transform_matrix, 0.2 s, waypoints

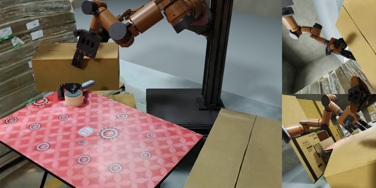R 650 -34 171, -14 99 7, -31 -11 94, 150, tips -93 -45 167, -190 -207 96, -165 -231 96, -37 -90 43, -19 -109 36. L 712 169 208, 10 -98 -15, -23 12 -97, 151, tips -96 46 167, -192 211 96, -166 234 96, -37 91 42, -18 109 35. Base. Camera 360 2172 946, -1 -87 -49, -100 1 0
right matrix: -0.940 -0.313 -0.138 0.650 -0.110 -0.107 0.988 -0.034 -0.324 0.944 0.066 0.171; gripper: 0.150; thumb: -0.093 -0.045 0.167; index: -0.190 -0.207 0.096; middle: -0.165 -0.231 0.096; ring: -0.037 -0.090 0.043; little: -0.019 -0.109 0.036
left matrix: -0.968 -0.231 0.096 0.712 -0.127 0.121 -0.985 0.169 0.216 -0.965 -0.146 0.208; gripper: 0.151; thumb: -0.096 0.046 0.167; index: -0.192 0.211 0.096; middle: -0.166 0.234 0.096; ring: -0.037 0.091 0.042; little: -0.018 0.109 0.035
base: 0.000 0.000 0.000

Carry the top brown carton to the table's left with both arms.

right matrix: -0.940 -0.305 -0.150 0.651 -0.115 -0.132 0.985 -0.038 -0.321 0.943 0.089 0.216; thumb: -0.094 -0.046 0.167; middle: -0.165 -0.231 0.095; ring: -0.038 -0.091 0.042; little: -0.019 -0.109 0.035
left matrix: -0.972 -0.225 0.063 0.710 -0.076 0.052 -0.996 0.179 0.221 -0.973 -0.067 0.258; index: -0.192 0.211 0.095; middle: -0.166 0.234 0.095; little: -0.019 0.109 0.034
